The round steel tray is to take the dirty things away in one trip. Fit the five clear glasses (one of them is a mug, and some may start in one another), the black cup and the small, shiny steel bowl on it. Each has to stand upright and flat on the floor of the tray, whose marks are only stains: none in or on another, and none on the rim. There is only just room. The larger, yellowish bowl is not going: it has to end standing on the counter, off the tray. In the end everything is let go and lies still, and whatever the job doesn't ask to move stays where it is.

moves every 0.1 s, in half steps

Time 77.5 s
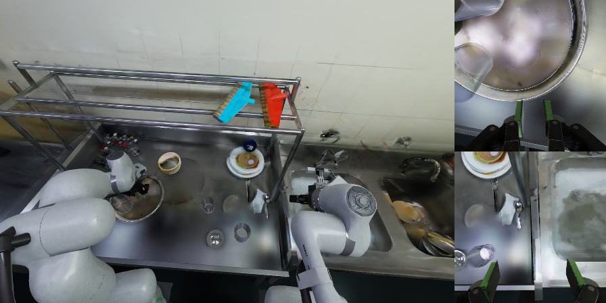C548 R577675343502588548600501494088e555632194 L378742380500600498597501523029e402607289

L582498494504500506500
L566498495504500506500
L570498495504500506500
L572498497504500506500
L584500496504500506500
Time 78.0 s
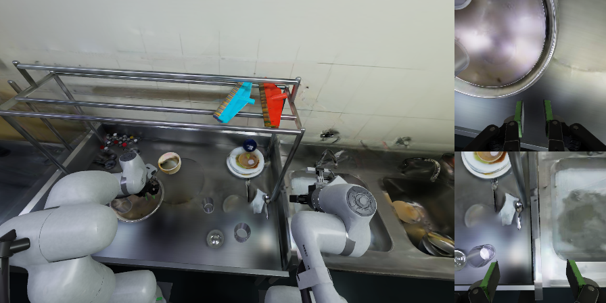C548 R577675343502588548600501494088e555632194 L392742380499600499597501523029e405606286

L566500497504500506500
L570500497506500506500
L572498497506500506500
L584498496506498506500
L568498497504500504500
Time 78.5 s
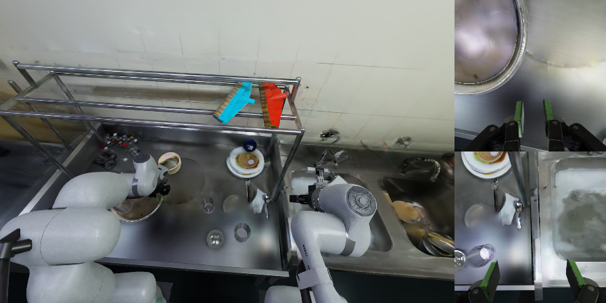C548 R577675343502588548600501494088e555632194 L405742380499600500597501523029e407606285

L570496497506500504500
L572496499506500504500
L584498498506498504500
L568498497506500504500
L572498499506500504500
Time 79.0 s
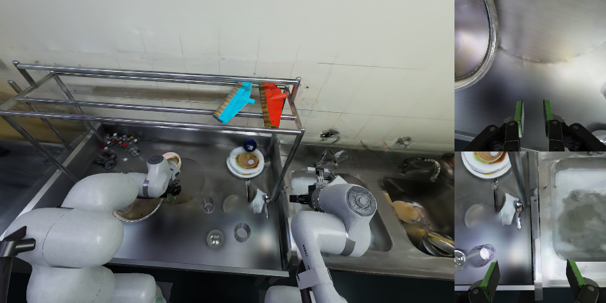C548 R577675343502588548600501494088e555632194 L421742379499600502597501523029e410606285

L576498499506500504500
L586498500506498504500
L568498501504500504500
L570500503504500504500
L575500507506500504500
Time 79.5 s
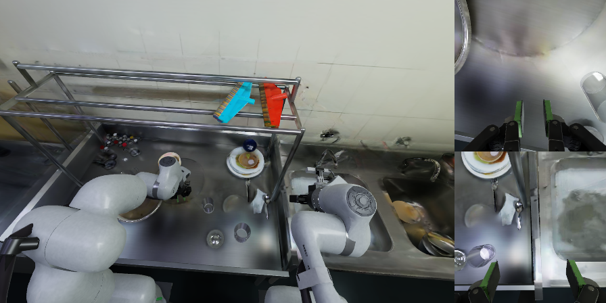C548 R577675343502588548600501494088e555632194 L434742378499600503597500523029e412606284

L587500510506500506500
L571500513506500506500
L575504515504500504500
L579508517504500504500
L591512518
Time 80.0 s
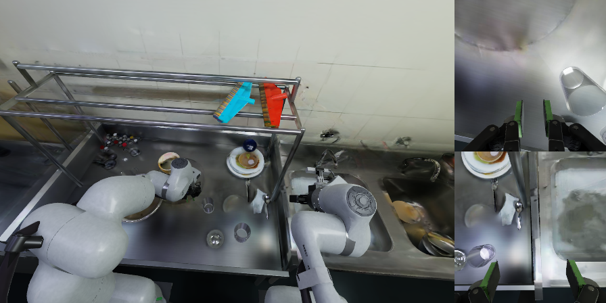C548 R577675343502588548600501494088e555632194 L449740377499600506597500523029e415606284

L575516517
L579520519504502504500
L583522518
L590524520
L579522519
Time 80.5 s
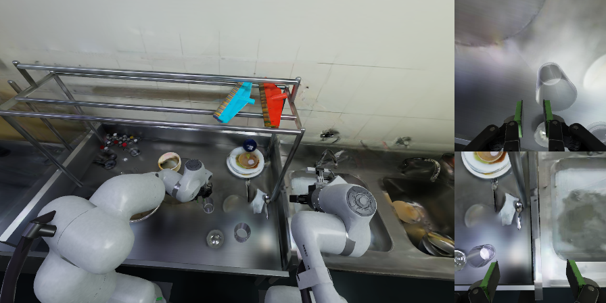C548 R577675343502588548600501494088e555632194 L463741376498600507597500523029e418608288

L572524521
L560526522504500504500
L554526520
L549524519
L545522517
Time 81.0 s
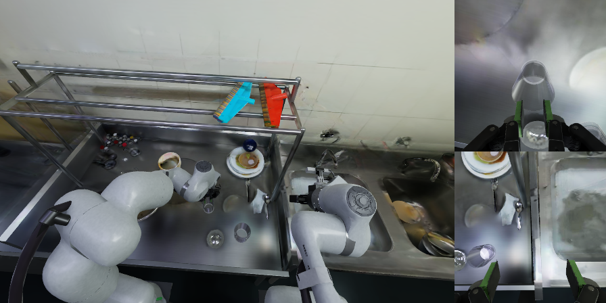C548 R577675343502588548600501494088e555632194 L472744377498600507597501523029e420609293

L539520519
L535518518
L533518518
L533518516
L533520516
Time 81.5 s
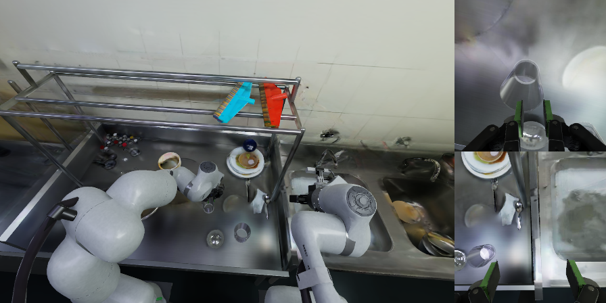C548 R577675343502588548600501494088e555632194 L476744377498600508597500523029e421610295

L527518516
L521516517
L515514517
L513514515
L511514515
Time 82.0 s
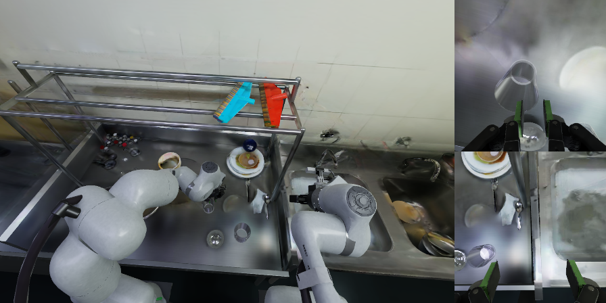C548 R577675343502588548600501494088e555632194 L478745377498600508597500523029e422611296

L511512511
L509510509
L503506508
L498502506
L496498502
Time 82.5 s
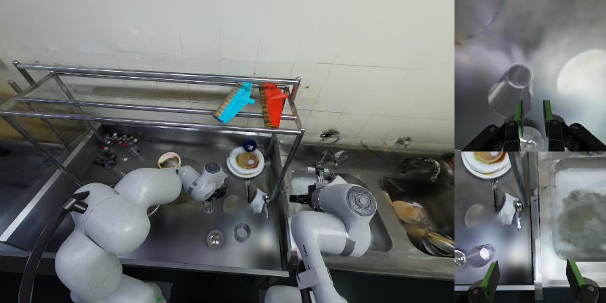C548 R577675343502588548600501494088e555632194 L479747379497600508597501523029e423612299

L498496500
L498496498
L498496496
L498496496
L498496496
L498496496
L498496496
L498496496
L498496496
L498496496
L496496496
L496498496
L496498496
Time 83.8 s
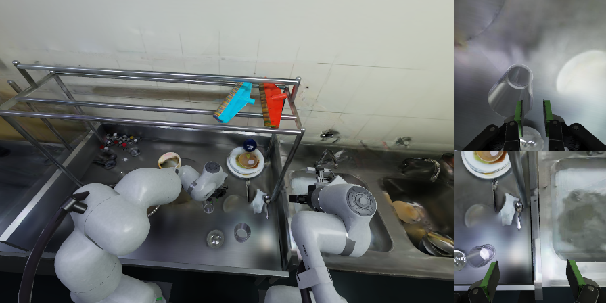C548 R577675343502588548600501494088e555632194 L479747379497600509597501523029e423612299

L496500496
hold
hold
hold
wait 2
L498530502502500498500
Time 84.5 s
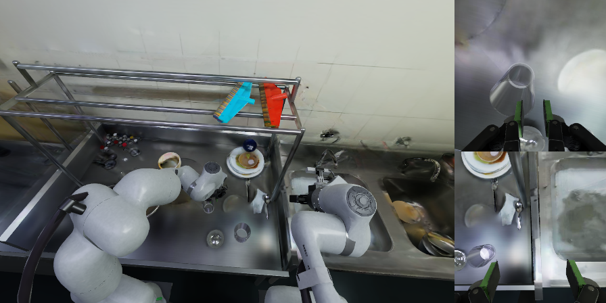C548 R577675343502588548600501494088e555632194 L479747379497600509597501523029e423612298

L496560502
L496568502
L502570504
L509562507
L513546509
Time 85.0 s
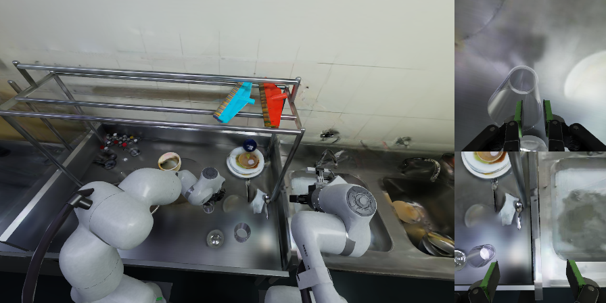C548 R577675343502588548600501494088e555632194 L477755378497599510597500523029e424614302

L513534509
L513524511
L513518513
L511516513
L511516513
